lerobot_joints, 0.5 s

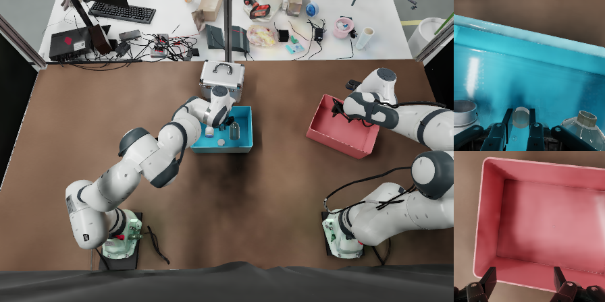R joints 47 -9 -50 -141 -4 138 19, 479 -533 197, 4 6 -100, -31 -95 -7, 73. L joints -65 52 27 -87 -28 132 -39, 519 51 19, 0 0 -100, 21 -98 0, 23. Camera -143 13 1315, 37 1 -93, 0 -100 -1
{"right_j1.pos": 47.4, "right_j2.pos": -8.6, "right_j3.pos": -49.7, "right_j4.pos": -140.9, "right_j5.pos": -4.3, "right_j6.pos": 137.6, "right_j7.pos": 19.3, "right_grip.pos": 83, "left_j1.pos": -65.2, "left_j2.pos": 51.9, "left_j3.pos": 27.0, "left_j4.pos": -86.9, "left_j5.pos": -28.1, "left_j6.pos": 132.0, "left_j7.pos": -39.3, "left_grip.pos": 27}

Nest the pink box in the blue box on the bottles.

{"right_j1.pos": 20.1, "right_j2.pos": -2.8, "right_j3.pos": -41.9, "right_j4.pos": -139.9, "right_j5.pos": 6.2, "right_j6.pos": 138.0, "right_j7.pos": -1.8, "right_grip.pos": 83, "left_j1.pos": -65.2, "left_j2.pos": 51.6, "left_j3.pos": 27.0, "left_j4.pos": -87.2, "left_j5.pos": -28.0, "left_j6.pos": 132.1, "left_j7.pos": -39.2, "left_grip.pos": 0}
